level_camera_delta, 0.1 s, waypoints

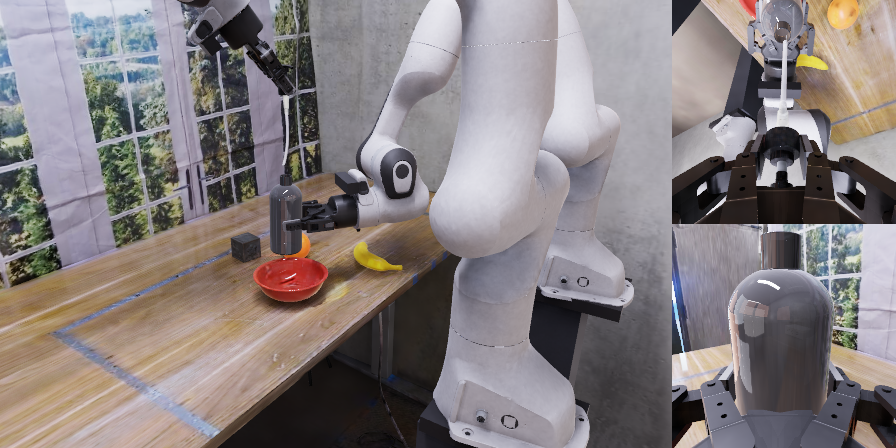R -113 398 1056, -95 4 -30, -30 0 95, 65. L -104 113 1059, 56 81 21, -35 -1 94, 28. Camera 569, 0 36 93, 100 0 0

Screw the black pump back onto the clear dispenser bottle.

R502502500500500500461 L502508500499501500472
